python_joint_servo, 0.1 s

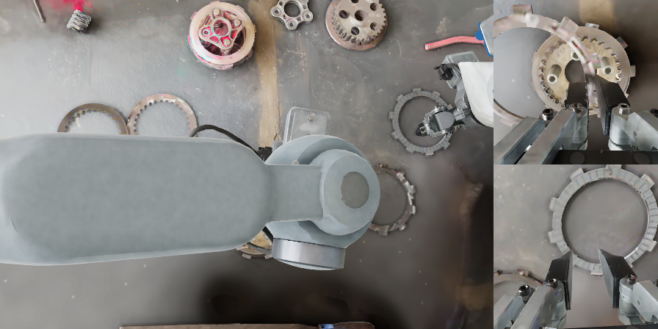R joints 11 71 -118 49 115 -32 -10, 507 -262 41, -1 1 -100, 50 -87 -1, 25. L joints 19 -76 63 -78 -132 11 -68, 319 -34 59, -2 -1 -100, 8 -100 1, 9. Camera 280 52 699, 15 -6 -99, 23 -97 10
right.servo_j([0.193, 1.246, -2.068, 0.848, 2.013, -0.563, -0.176])
right.gripper.move(0.025)
left.servo_j([0.333, -1.321, 1.093, -1.361, -2.311, 0.198, -1.193])
left.gripper.move(0.009)

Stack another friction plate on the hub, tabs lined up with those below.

right.servo_j([0.160, 1.248, -2.064, 0.747, 2.027, -0.587, -0.212])
left.servo_j([0.333, -1.365, 1.115, -1.337, -2.299, 0.224, -1.190])
left.gripper.move(0.000)
